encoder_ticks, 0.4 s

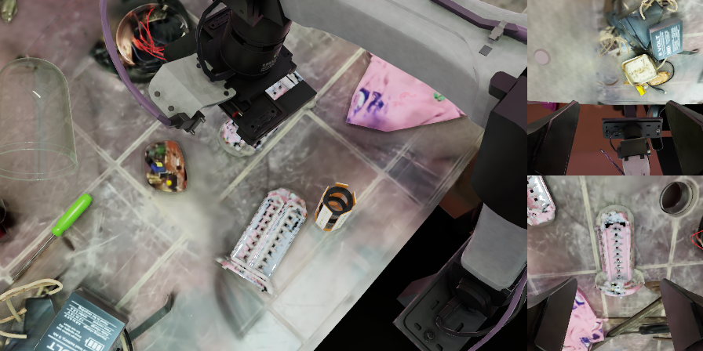R joints 4 106 91 -71 -17 -84, 356 -188 130, 5 31 -95, 100 -4 4, 87. L joints 10 85 109 -88 5 10, 272 269 310, 44 -1 -90, -2 -100 0, 87. Camera 149 0 764, 18 -19 -96, -71 -70 0
2095,3254,3082,1243,1850,1097,87,2161,3020,3291,1050,2105,2162,87

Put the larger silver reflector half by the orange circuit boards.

2105,3296,3061,1277,1883,1071,87,2161,3020,3291,1050,2105,2162,87
